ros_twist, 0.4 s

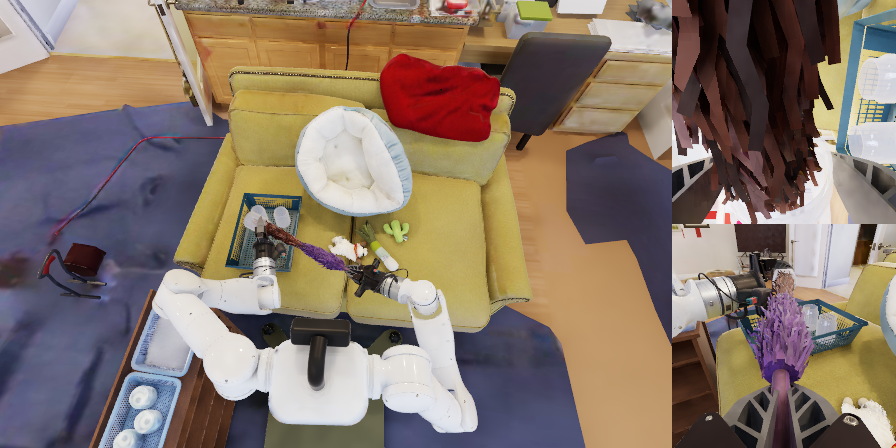R 373 -52 218, 42 83 -36, 89 -45 1, 5. L 547 279 212, 98 19 0, 0 0 -100, 64. Camera -109 -45 1403, 49 3 -87, 6 -100 0

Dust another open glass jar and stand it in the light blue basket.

right_twist: {linear: {x: -0.085, y: -0.159, z: -0.024}, angular: {x: 0.01, y: -0.01, z: 0.11}}
right_gripper: {position: 0.000}
left_twist: {linear: {x: -0.019, y: 0.041, z: 0.007}, angular: {x: -0.15, y: 0.03, z: 0.03}}
left_gripper: {position: 0.023}
